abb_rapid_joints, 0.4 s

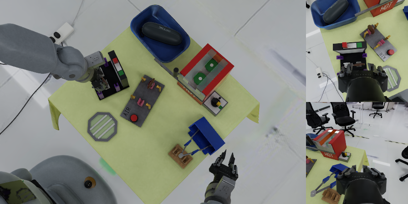R joints 21 19 -76 96 89 -24 4, 619 -336 192, 70 25 -67, 34 -94 -1, 22. L joints -55 -62 128 -103 -143 22 -15, 495 176 111, 25 -10 -96, -38 -92 0, 55. Camera 361 -228 1448, 15 16 -98, 72 -69 0
T_ROB_R: MoveAbsJ [20.8,18.9,-76.3,95.9,89.3,-23.8,4.1], vmax, fine, tool0;
T_ROB_R: g_MoveTo 21.8;
T_ROB_L: MoveAbsJ [-54.8,-61.9,127.8,-103.0,-143.3,22.0,-15.4], vmax, fine, tool0;
T_ROB_L: g_MoveTo 55.4;

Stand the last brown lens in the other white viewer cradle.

T_ROB_R: g_MoveTo 22.4;
T_ROB_L: MoveAbsJ [-58.0,-61.7,126.3,-98.1,-125.9,27.0,0.7], vmax, fine, tool0;
T_ROB_L: g_MoveTo 55.1;
